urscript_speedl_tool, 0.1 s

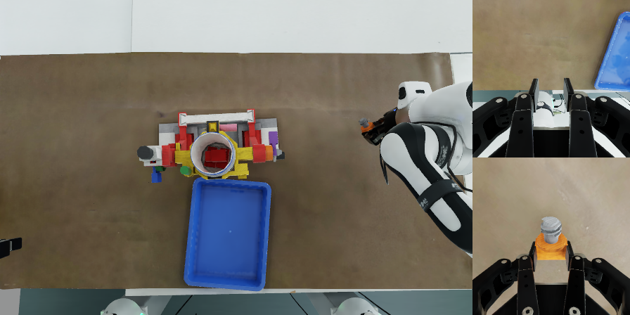R 414 779 177, -9 99 6, 70 2 71, 40. L -440 503 -109, 15 99 0, 98 -15 8, 33. Camera 858, 0 99 12, 100 0 0

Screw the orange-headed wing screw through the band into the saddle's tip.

speedl(in_tool([0.035, -0.199, -0.123, 0.37, -0.19, 0.87]), a=5) # right
rq_move(255) # right
speedl(in_tool([-0.133, 0.206, -0.100, -0.46, 0.03, 0.05]), a=5) # left
rq_move(157) # left
